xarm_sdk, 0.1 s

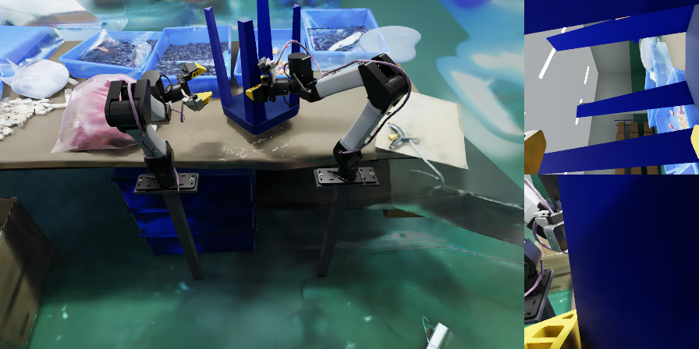R 208 13 936, 14 98 -15, 99 -14 -3, 36. L 245 165 946, 39 -92 10, 11 -6 -99, 94. Camera -757 -6 1520, 69 -1 -72, -3 -100 -1
right.set_servo_cartesian([208.4, 12.5, 935.7, -167.2, -81.4, 69.1])
right.set_gripper_position(323)
left.set_servo_cartesian([245.2, 165.1, 945.7, -84.2, 4.2, -156.7])
left.set_gripper_position(850)

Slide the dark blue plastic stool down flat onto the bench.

right.set_servo_cartesian([214.2, 12.4, 932.2, 77.9, -84.5, 185.1])
right.set_gripper_position(0)
left.set_servo_cartesian([245.9, 165.8, 947.1, -84.3, 4.2, -156.6])
